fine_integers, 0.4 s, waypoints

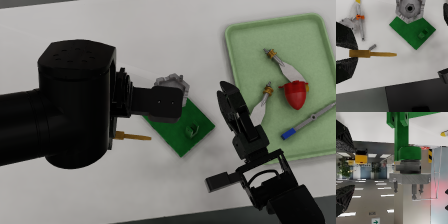R 478 -97 145, 95 31 0, 0 0 100, 60. L 364 146 270, 0 3 -100, -99 16 1, 15. Camera 151 55 1082, 28 -3 -96, -10 -99 0
47764,-9735,14482,10417,14427,14398,5998,36403,14601,27020,-20212,23824,433,1486

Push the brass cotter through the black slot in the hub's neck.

47757,-9717,14482,10430,14431,14412,6006,35992,13772,22182,-25128,18499,447,0
